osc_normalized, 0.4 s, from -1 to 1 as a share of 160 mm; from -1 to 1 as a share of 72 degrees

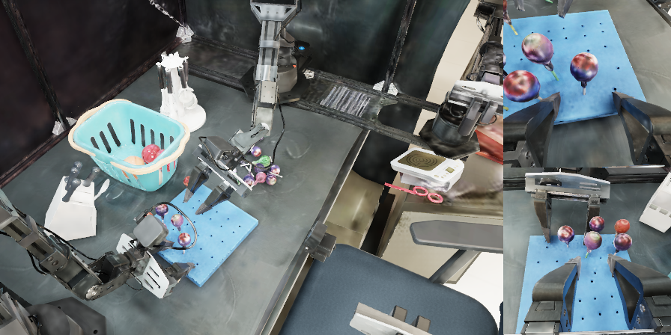R -74 99 89, 29 85 -44, 96 -26 14, 32. L -88 188 24, -24 -79 -57, -95 30 -2, 63. Camera -426 516 782, 31 -60 -73, -89 -46 1

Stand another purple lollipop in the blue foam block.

[-0.045, -0.322, 0.031, -0.155, -0.291, 0.426, 0.01, 0.001, 0.000, 0.007, 0.001, -0.002, 0.002, -1.00]
